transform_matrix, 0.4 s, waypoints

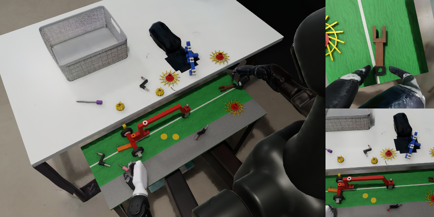R 516 -350 -98, 6 31 -95, 99 -16 1, 31, tips 1 87 168, -1 136 184, -14 93 121, -32 100 124, -51 106 119. L 357 309 -115, 75 43 -51, 49 -87 -1, 35, tips -4 95 164, -4 152 169, 12 111 112, 28 109 113, 48 110 110. Camera -14 345 882, 48 -26 -84, -47 -88 0
right matrix: 0.145 0.987 0.063 0.516 0.936 -0.158 0.314 -0.350 0.320 0.013 -0.947 -0.098; gripper: 0.031; thumb: 0.001 0.087 0.168; index: -0.001 0.136 0.184; middle: -0.014 0.093 0.121; ring: -0.032 0.100 0.124; little: -0.051 0.106 0.119
left matrix: 0.447 0.491 0.748 0.357 0.242 -0.871 0.428 0.309 0.861 -0.010 -0.508 -0.115; gripper: 0.035; thumb: -0.004 0.095 0.164; index: -0.004 0.152 0.169; middle: 0.012 0.111 0.112; ring: 0.028 0.109 0.113; little: 0.048 0.110 0.110

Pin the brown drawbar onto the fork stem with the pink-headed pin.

right matrix: 0.145 0.987 0.062 0.515 0.937 -0.157 0.313 -0.350 0.319 0.013 -0.948 -0.098; gripper: 0.037; index: -0.001 0.135 0.183
left matrix: 0.450 0.499 0.741 0.366 0.245 -0.866 0.435 0.315 0.859 -0.014 -0.512 -0.123; gripper: 0.041; thumb: -0.004 0.096 0.164
